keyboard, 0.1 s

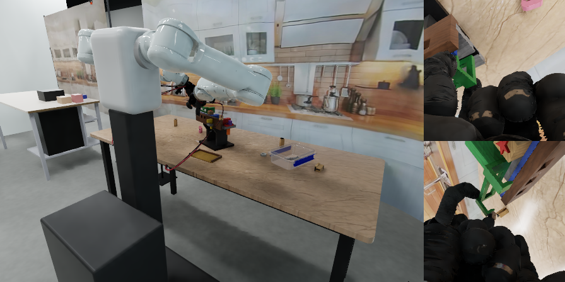R -74 275 1266, 14 91 39, 52 27 -81, 68, tips -30 -111 196, -30 -194 196, 6 -121 124, 17 -127 123, 27 -118 106. L -78 277 1368, 16 97 -20, 82 -1 58, 29, tips -6 117 196, -12 159 200, 3 115 136, 20 117 137, 34 114 113. Camera 485, 0 34 94, 100 0 0

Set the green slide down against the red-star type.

R> z2 L> f3 x29
